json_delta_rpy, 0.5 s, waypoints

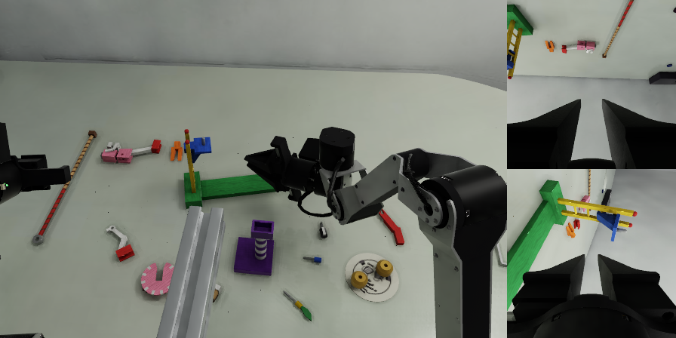R 415 11 127, 43 88 -22, -2 26 97, 17. L 260 326 262, 81 11 -57, -14 99 0, 25. Camera -122 -37 708, 66 5 -75, 8 -100 0

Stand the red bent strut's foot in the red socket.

{"right": {"position": {"x": -36.3, "y": -136.9, "z": -33.5}, "rotation": {"roll": -32.6, "pitch": 1.6, "yaw": 2.3}, "grip": 0.24}, "left": {"position": {"x": 0.0, "y": 0.1, "z": -0.1}, "rotation": {"roll": -0.1, "pitch": 0.0, "yaw": 0.0}, "grip": 0.29}}
